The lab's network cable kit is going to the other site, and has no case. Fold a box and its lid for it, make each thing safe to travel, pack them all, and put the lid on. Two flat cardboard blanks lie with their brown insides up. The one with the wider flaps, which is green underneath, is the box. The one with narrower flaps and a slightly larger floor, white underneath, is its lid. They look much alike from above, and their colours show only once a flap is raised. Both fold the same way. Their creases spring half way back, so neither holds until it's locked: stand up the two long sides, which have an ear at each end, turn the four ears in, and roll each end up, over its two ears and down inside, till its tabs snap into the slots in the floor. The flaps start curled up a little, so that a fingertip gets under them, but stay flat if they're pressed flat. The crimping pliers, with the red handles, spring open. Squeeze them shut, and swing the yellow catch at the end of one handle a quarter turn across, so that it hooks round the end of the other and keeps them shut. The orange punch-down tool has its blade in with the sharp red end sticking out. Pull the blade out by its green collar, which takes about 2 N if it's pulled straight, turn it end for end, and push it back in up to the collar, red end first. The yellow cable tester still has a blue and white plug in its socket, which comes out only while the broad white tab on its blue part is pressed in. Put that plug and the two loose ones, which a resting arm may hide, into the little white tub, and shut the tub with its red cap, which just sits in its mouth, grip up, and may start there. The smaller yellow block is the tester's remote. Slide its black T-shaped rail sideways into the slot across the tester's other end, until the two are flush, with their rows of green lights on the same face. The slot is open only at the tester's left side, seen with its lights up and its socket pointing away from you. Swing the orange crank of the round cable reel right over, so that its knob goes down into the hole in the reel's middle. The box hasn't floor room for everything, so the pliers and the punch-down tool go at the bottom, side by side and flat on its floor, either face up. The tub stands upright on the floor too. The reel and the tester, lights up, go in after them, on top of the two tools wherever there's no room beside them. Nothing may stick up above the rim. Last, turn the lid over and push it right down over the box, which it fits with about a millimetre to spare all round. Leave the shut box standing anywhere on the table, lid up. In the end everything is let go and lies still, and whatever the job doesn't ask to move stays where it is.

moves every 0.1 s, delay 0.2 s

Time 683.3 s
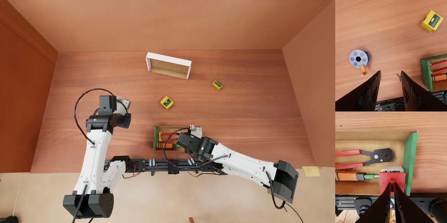C573 R537703264499598518600502496007 L450685296507594532598500478041

R502511500
R502511500499498498493
R502509500
R502506501
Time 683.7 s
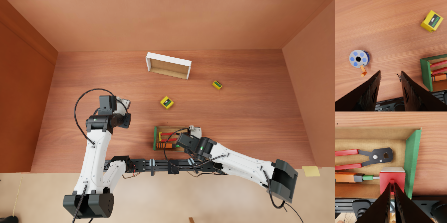C573 R537706264499598518600502496007 L450685296507594532598500478041

R502503501501499500493
R502502501
R502502501
R502502501
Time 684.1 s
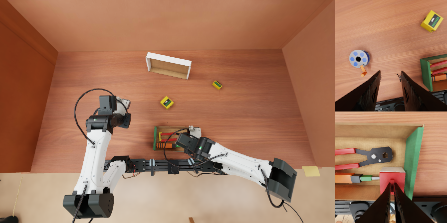C573 R537707264500599517600500496007 L450685296507594532598500478041

R502502501
R502502501
R502502501
R502502501
R502502501
R502502501
R502502501
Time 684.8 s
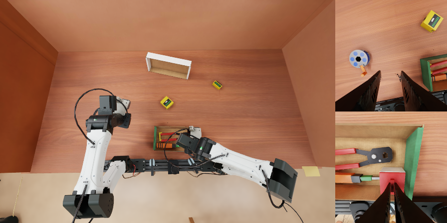C573 R537707264499598518600501497007 L450685296507594532598500478041

R501502500
R501502500
hold
R501502500500500500515
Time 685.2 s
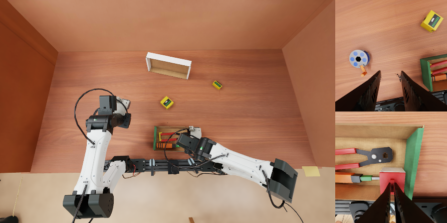C573 R537707264499598518600501497007 L450685296507594532598500478041

R501502500500500499515
R502501500500500499512
R504502499
R504502499
R504501499
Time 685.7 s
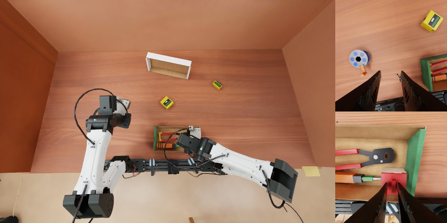C573 R536707264498598519600503498020 L450685296507594532598500478041

R504502499
R504501499
R503487501500501499500
R502474503501501500500
R497460506502501503500
R487450512504502507500
R495460524503505506508
R504474535501507503508
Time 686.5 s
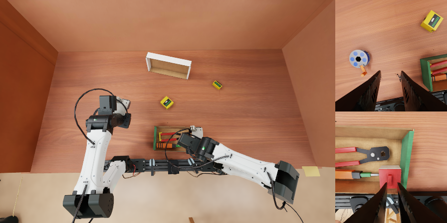C573 R539701264501598517600500498021 L450685296507594532598500478041

R510484538500507501500
R510488538500505501507
R510490539501505502507
R510490542502505503500
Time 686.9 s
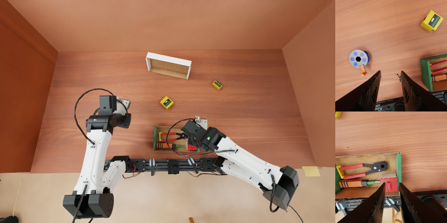C573 R542695274502598518599501487030 L450685296507594532598500478041

R505490534502503503500
R506490534502502503508
R507490539502504503508
R511490545503506503500
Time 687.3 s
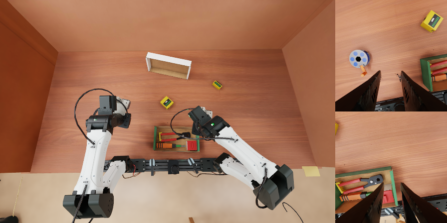C573 R547695285504598518598500479036 L450685296507594532598500478041

R506490534503504503500
R507490534503504503507
R509490539503506503507
R513490546503508502500
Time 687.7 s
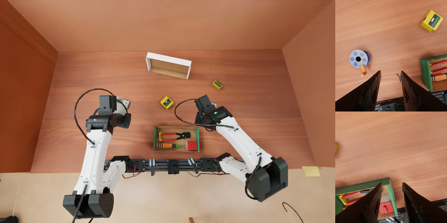C573 R552695296505598518596500472045 L450685296507594532598500478041

R508491535502505502500
R509491536503505502508
R511490540503507503508
R515490548504509502500
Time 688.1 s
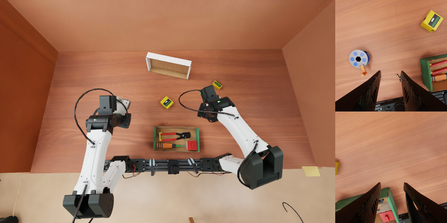C573 R557695306507598517593499464051 L450685296507594532598500478041

R510491537504506502500
R511492536503507502508
R514491539503508501508
R519492545502511501500
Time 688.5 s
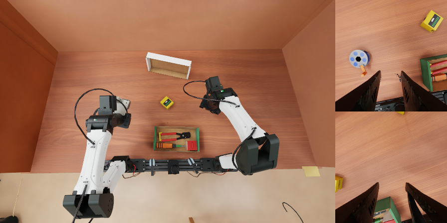C573 R561695316509598518590500457057 L450685296507594532598500478041

R513493532502508501500
R514493532502508500507
R516492536502509500507
R522492544503512499500
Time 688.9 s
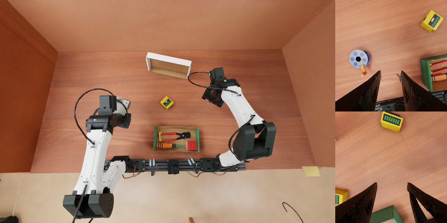C573 R566695327510598518587500450064 L450685296507594532598500478041

R518494532502511499500
R518494533502511499507
R519495537502511499507
R523496543503513499500
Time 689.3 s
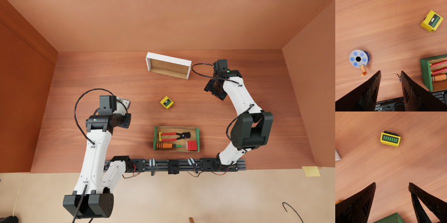C573 R571695338512598516582500443072 L450685296507594532598500478041

R519497531503511499500
R516500527503510500500
R514502525502509500500
R514504525502509500500
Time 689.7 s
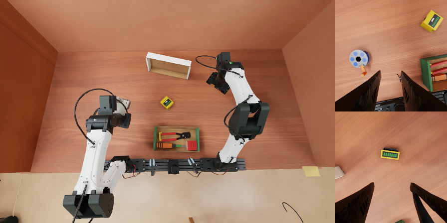C573 R576696348513598517577500437075 L450685296507594532598500478041

R513505520501509499500
R511502518502508499500
R510500516502507499500
R510499514502507499500
